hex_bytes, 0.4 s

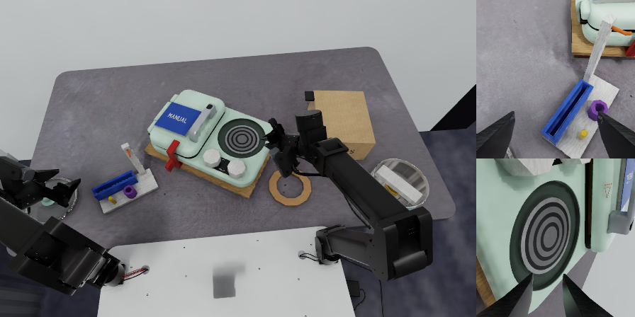R 75 709 465, -62 61 49, -48 -79 38, 25. L -463 666 327, 31 61 72, 92 0 -40, 71. Camera 865, -1 87 50, 100 1 0

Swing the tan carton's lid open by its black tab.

5DA7BE84370F556A1CB588008008008008008002DD
